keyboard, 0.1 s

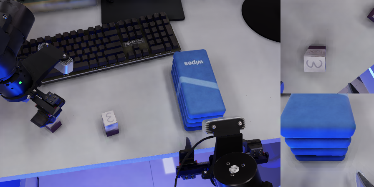R 143 576 261, -14 48 87, 99 0 16, 86. L -201 515 302, 9 99 10, 80 -2 -60, 75. Camera 611, 0 84 55, 100 0 0

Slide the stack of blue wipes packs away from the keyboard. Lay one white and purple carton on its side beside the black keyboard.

R> f2 L> f1 w3 j1 x1
